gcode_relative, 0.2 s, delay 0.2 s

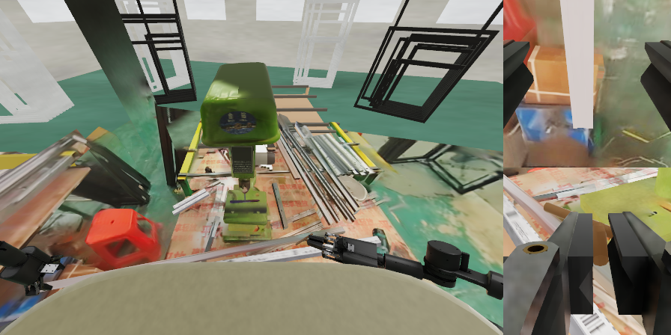R 373 -237 221, 42 84 -35, 89 -46 -2, 8. L 283 809 75, -3 21 -98, -99 -13 0, 58. Base. Camera 116 1 869, 72 0 -70, 0 -100 0

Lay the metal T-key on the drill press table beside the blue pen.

T1 G91 G1 X20.2 Y37.9 Z23.8 A0.0 B0.1 C2.0 S3.7
T2 G91 G1 X0.0 Y0.0 Z0.0 A0.0 B0.0 C0.0 S60.2
